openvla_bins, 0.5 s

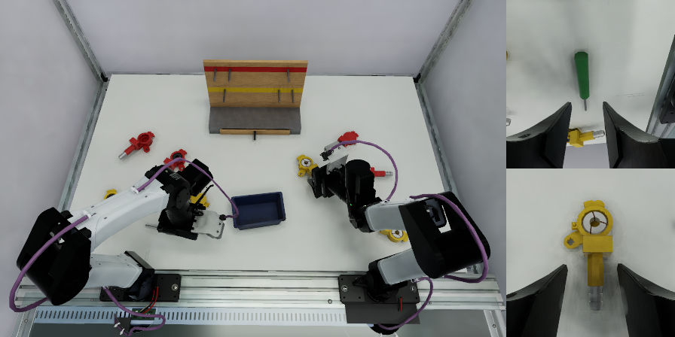R 191 21 1022, -45 -47 76, 87 -42 26, 54. L -214 154 924, -2 52 85, -20 83 -51, 36. Camera 938, 0 -50 -87

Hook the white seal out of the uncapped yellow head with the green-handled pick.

128 134 140 128 128 128 153 128 139 146 128 127 127 101
